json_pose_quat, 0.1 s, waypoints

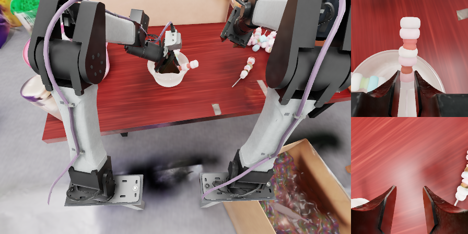R 496 -229 128, 71 -7 -70, -35 -90 -26, 42. L 414 -31 76, 3 -90 -44, -98 5 -17, 21. Camera -83 -3 566, 50 -3 -87, -3 -100 1
{"right": {"position": [0.496, -0.229, 0.128], "rotation": [0.053, -0.897, 0.217, -0.381], "gripper": 0.042}, "left": {"position": [0.414, -0.031, 0.076], "rotation": [0.330, 0.553, -0.644, 0.413], "gripper": 0.021}}

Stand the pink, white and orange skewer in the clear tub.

{"right": {"position": [0.496, -0.230, 0.129], "rotation": [0.050, -0.897, 0.217, -0.382]}, "left": {"position": [0.416, -0.025, 0.073], "rotation": [0.326, 0.557, -0.636, 0.423], "gripper": 0.018}}
